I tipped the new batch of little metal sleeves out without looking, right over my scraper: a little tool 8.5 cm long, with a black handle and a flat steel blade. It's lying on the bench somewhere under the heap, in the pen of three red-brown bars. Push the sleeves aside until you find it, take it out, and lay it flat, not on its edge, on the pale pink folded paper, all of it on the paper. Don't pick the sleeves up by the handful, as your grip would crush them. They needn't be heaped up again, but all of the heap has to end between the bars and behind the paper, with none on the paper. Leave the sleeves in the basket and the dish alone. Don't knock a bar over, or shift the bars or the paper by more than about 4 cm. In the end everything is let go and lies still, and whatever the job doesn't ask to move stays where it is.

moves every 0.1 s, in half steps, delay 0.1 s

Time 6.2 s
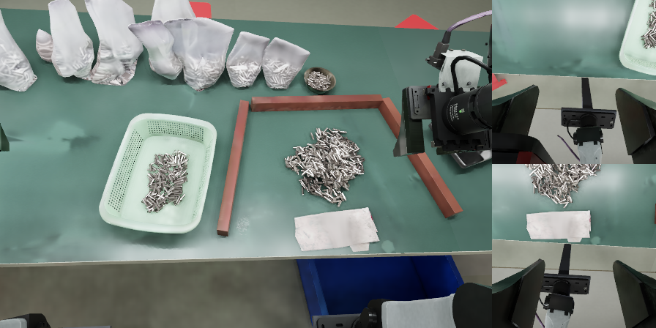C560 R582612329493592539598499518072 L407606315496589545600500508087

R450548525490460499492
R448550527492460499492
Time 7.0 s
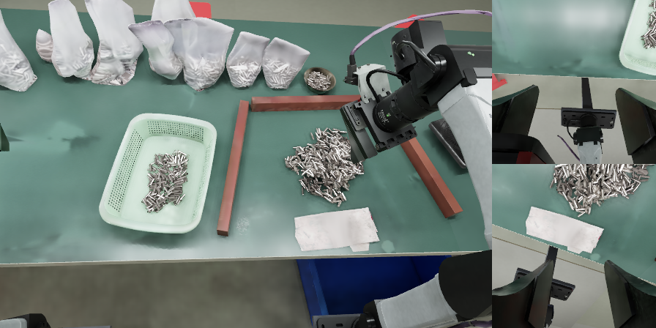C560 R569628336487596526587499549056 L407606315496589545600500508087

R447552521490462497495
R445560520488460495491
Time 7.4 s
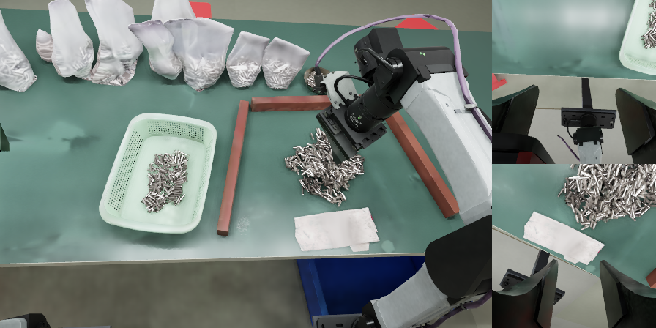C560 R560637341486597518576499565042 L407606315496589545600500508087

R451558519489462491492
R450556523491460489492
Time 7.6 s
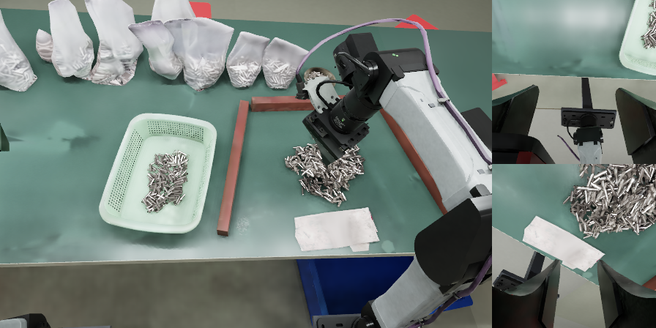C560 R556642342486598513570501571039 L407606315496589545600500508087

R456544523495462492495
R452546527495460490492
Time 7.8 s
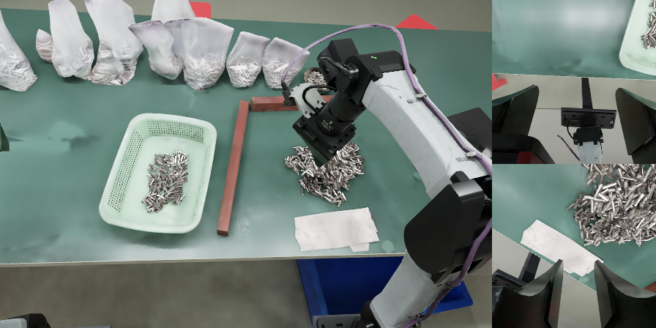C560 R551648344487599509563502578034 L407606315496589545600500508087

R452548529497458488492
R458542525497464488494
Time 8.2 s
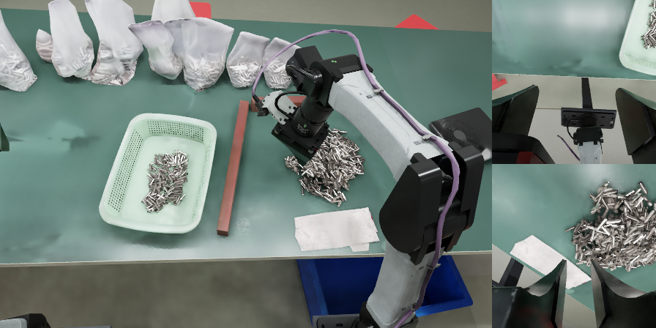C560 R544655348490599505549501587026 L407606315496589545600500508087

R460546523495464488500
R463558518495460486500
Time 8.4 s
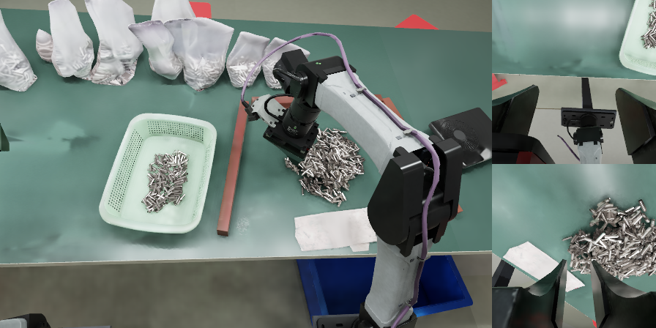C560 R540660351492600504541500591026 L407606315496589545600500508087

R467564516495456484500
R475552514497462486500
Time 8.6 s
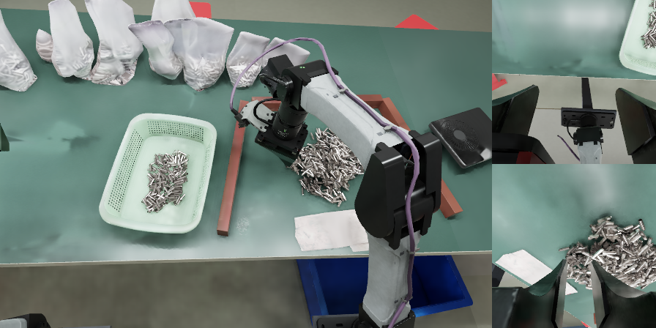C560 R538663351494600502535500594026 L407606315496589545600500508087

R483558511497458490500
R494560506499454492500
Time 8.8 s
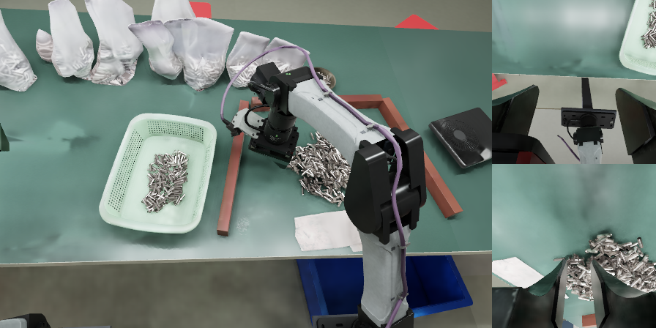C560 R535669353497600501524500597026 L407606315496589545600500508087

R500554502498458494500
R502552494496466494500
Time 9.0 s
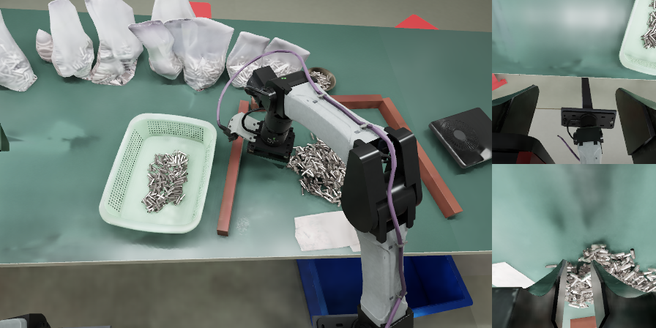C560 R535672354497600502518498598026 L407606315496589545600500508087

R506534496496474496500
R514524497496480496500
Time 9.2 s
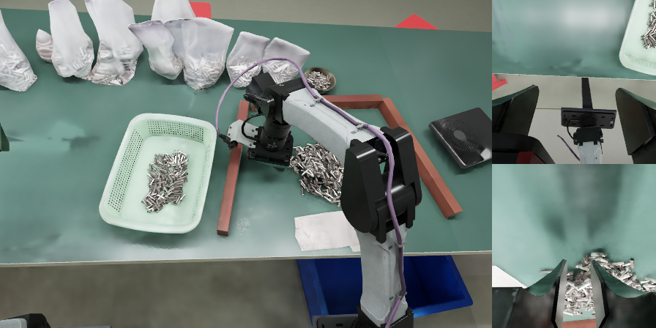C560 R535675354497600503510498600026 L407606315496589545600500508087

R544518501494480494500
R572512505494478494500
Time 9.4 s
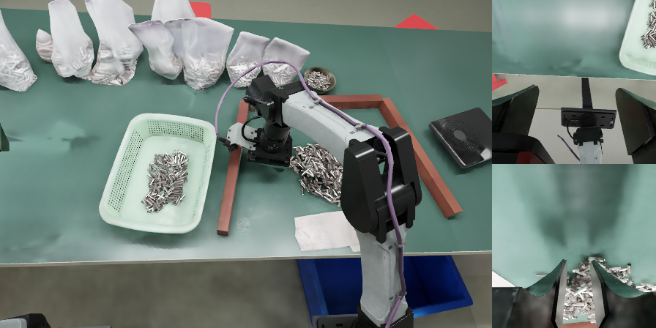C560 R535677354497600503505498600026 L407606315496589545600500508087

R566504504494482494500
R576494509496482496500
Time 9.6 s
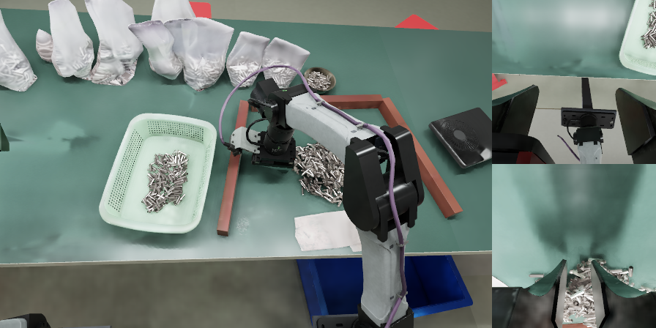C560 R539678355497600501502499600026 L407606315496589545600500508087

R582492507496480496500
R586494504496482496500
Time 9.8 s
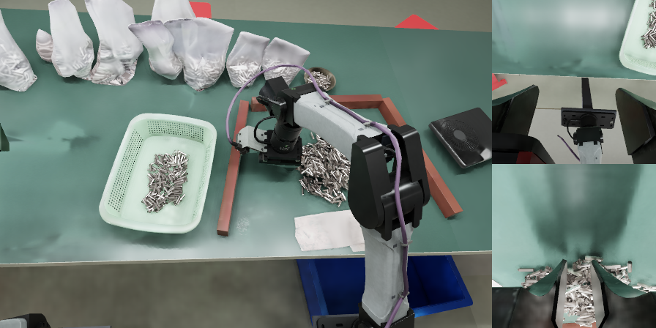C560 R543678357497600502499498600026 L407606315496589545600500508087

R598494504494486494500
R598494504494486494500
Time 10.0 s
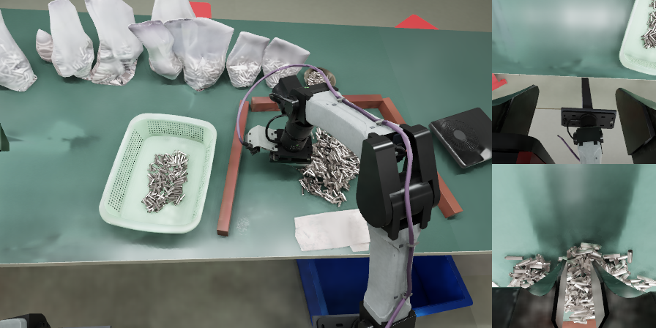C560 R551678359496600502496497600026 L407606315496589545600500508087

R586494502494486494500
R594494502494490494500
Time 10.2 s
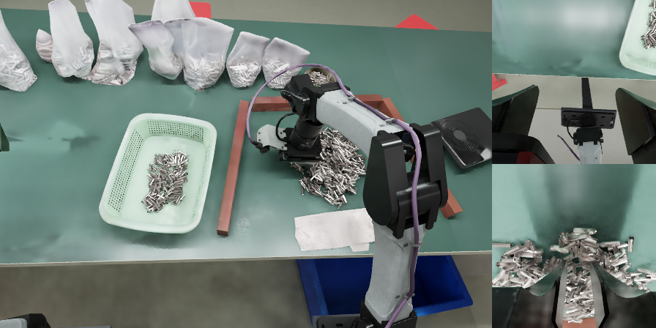C560 R557678360496600503494497600026 L407606315496589545600500508087

R598492502494492494500
R588488502494492494500
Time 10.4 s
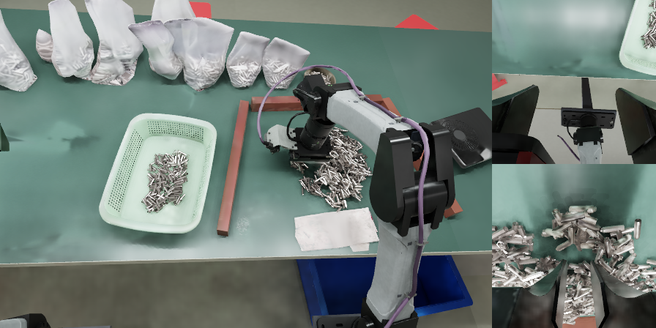C560 R563679362496600502493497600026 L407606315496589545600500508087

R592488502494494494500
R594488502494494494500
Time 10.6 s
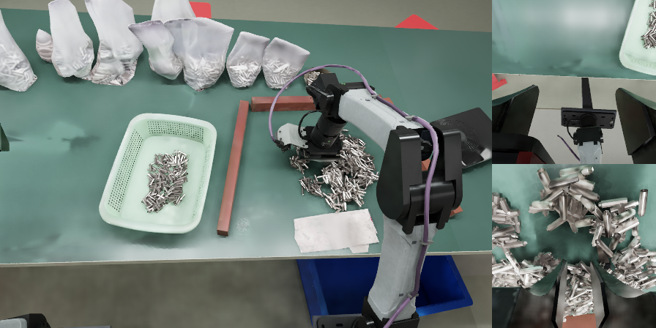C560 R569679363496600503493497600026 L407606315496589545600500508087

R584488502494494494500
R590488504494496494500
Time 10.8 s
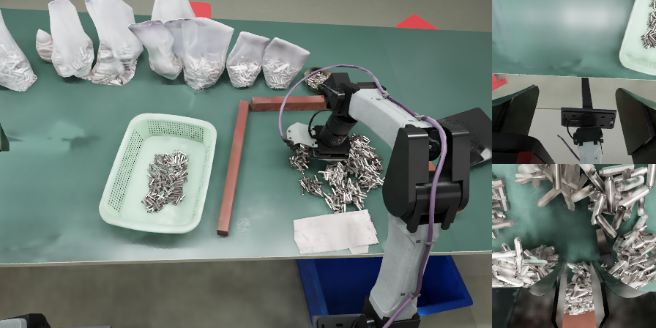C560 R576679364496600503493497600026 L407606315496589545600500508087

R592488508492496493500
R578490505492496495500
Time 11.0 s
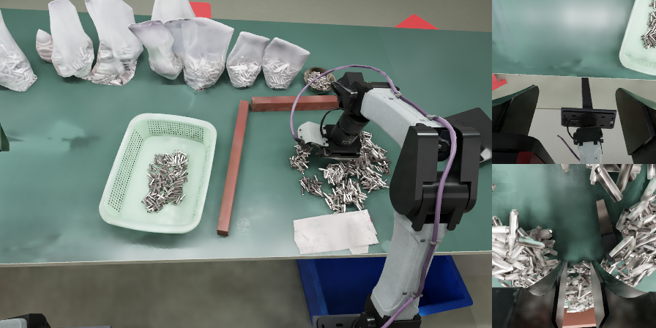C560 R581678365497600504494496600026 L407606315496589545600500508087

R578498501488496497500
R581508491484498497500
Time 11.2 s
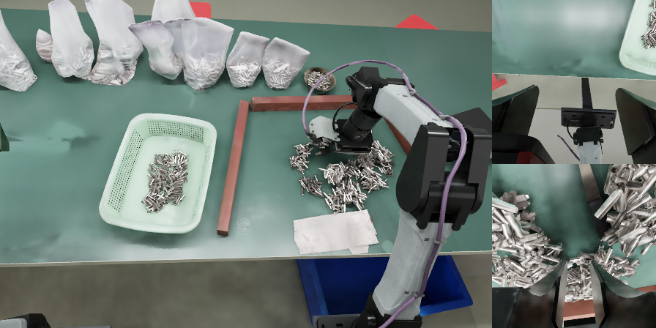C560 R589676369498600508495492600026 L407606315496589545600500508087

R563512488482496497500
R526482478483504509500
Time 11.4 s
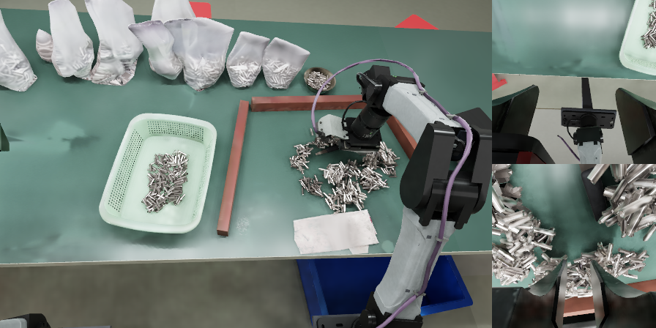C560 R593676370498600508496492600026 L407606315496589545600500508087

R486454467483508521500
R462428461484516531500
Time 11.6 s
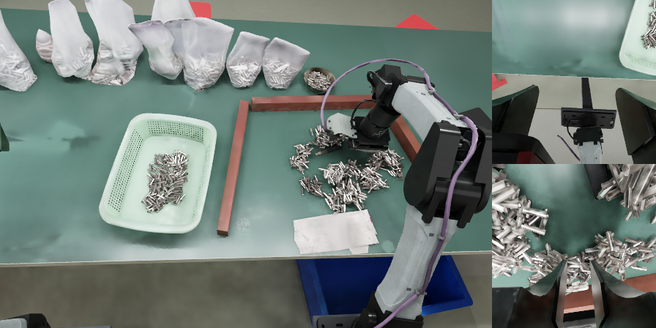C560 R598674371498600508498492600026 L407606315496589545600500508087

R447416458483520541500
R439410450485526545500
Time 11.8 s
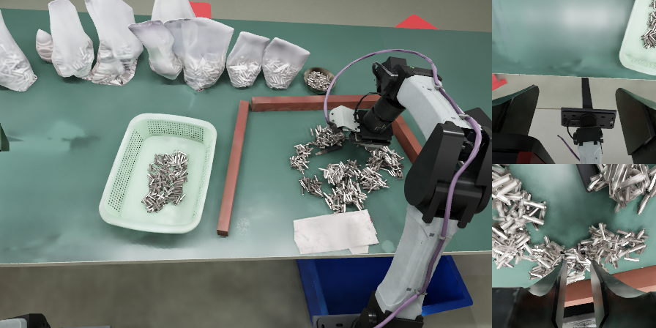C560 R596670371493599508500492600026 L407606315496589545600500508087

R437402448487528549500
R438398444489530549500
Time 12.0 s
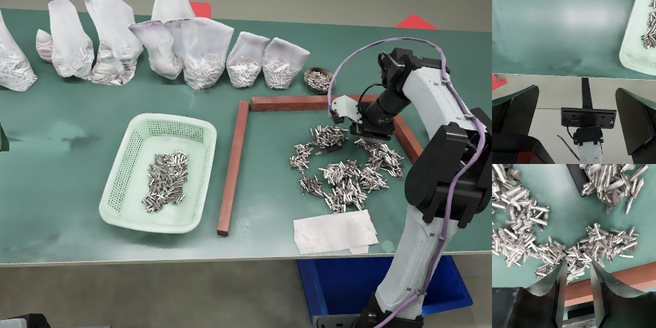C560 R592664371483598508507493600026 L407606315496589545600500508087

R437382448493530550500
R449398457495522538500
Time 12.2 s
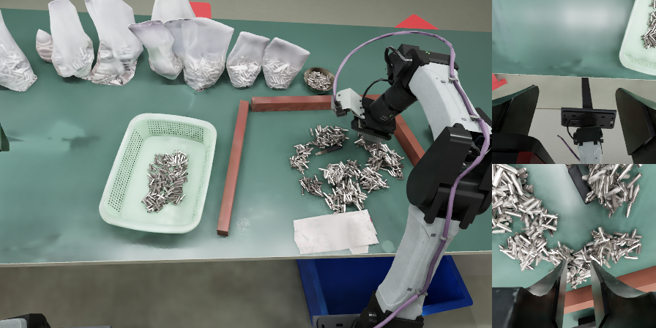C560 R590661369476597508513495599026 L407606315496589545600500508087

R458422461494516528500
R468450462491510519500
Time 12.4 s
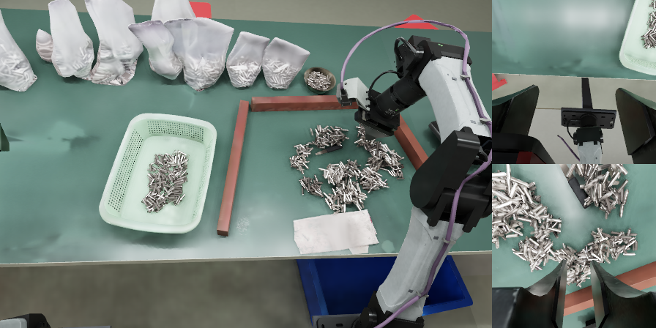C560 R588655369470595511518494598026 L407606315496589545600500508087

R476464464491506515500
R480466469493504512500
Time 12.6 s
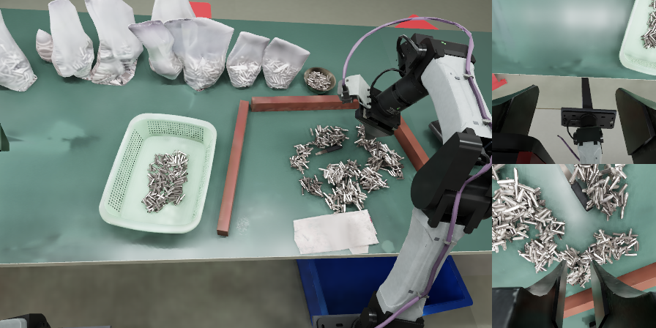C560 R587654368467594511520496598026 L407606315496589545600500508087

R482466471493504512500
R486468475495504510500
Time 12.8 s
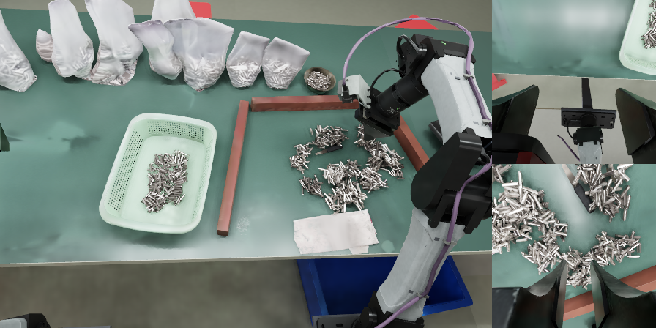C560 R586653367465593510521498598026 L407606315496589545600500508087

R489472479496502506500
R495482486
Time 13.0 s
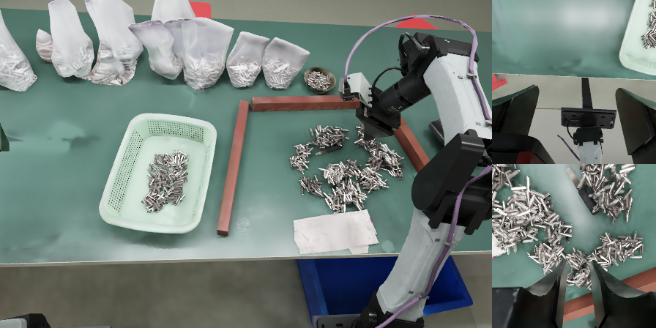C560 R585650365464593510522498598026 L407606315496589545600500508087

R499494490
R500504494
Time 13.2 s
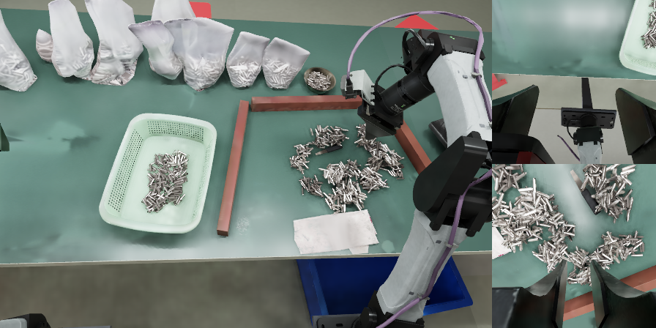C560 R584648365463592509522499598026 L407606315496589545600500508087

R500508498
R502508500
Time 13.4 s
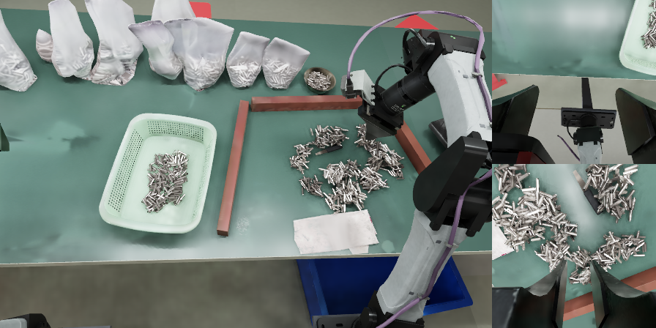C560 R584648364463592509522500598026 L407606315496589545600500508087

R502508502
R502508502
R502508502
R502508502
R502508502
R502506502
R502506502
R502506502
R502506502
R500506502
R502506502
R502506502
R492516501498490494500
R484526503499482488500
R478538503497470480500
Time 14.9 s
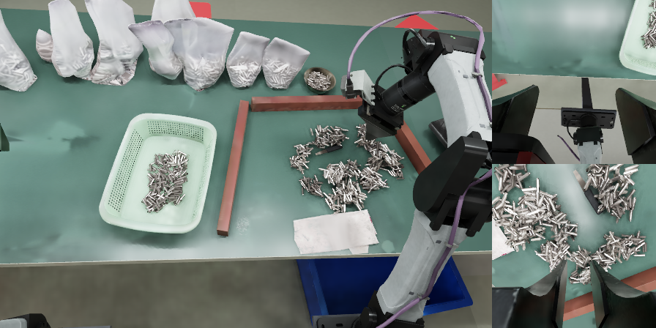C560 R584649364463593508522500598026 L407606315496589545600500508087

R468548504498460474500
R465552510500454470500
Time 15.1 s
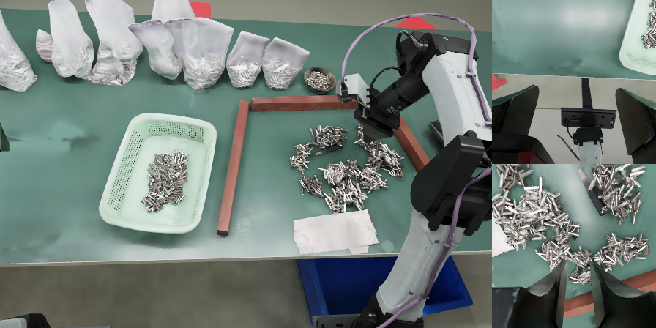C560 R582650363467594505516500599026 L407606315496589545600500508087

R469556510500454468500
R475558514502454468500
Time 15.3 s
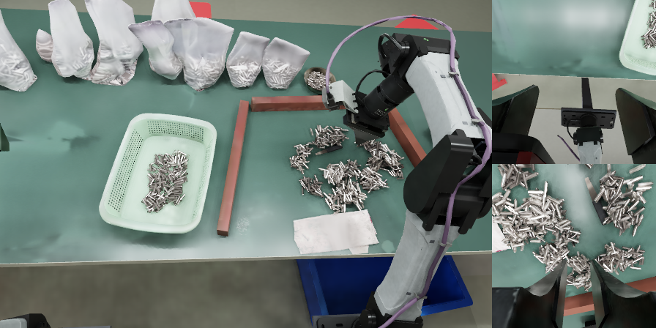C560 R577654363474596500502500600026 L407606315496589545600500508087

R477560515504452468500
R477560517506452466500
